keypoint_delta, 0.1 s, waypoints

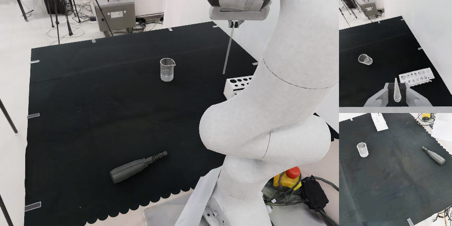R 248 400 867, 0 94 34, 100 0 2, 7. Camera 750, 2 71 71, 100 -2 0

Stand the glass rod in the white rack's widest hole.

R521507501508500500493500500
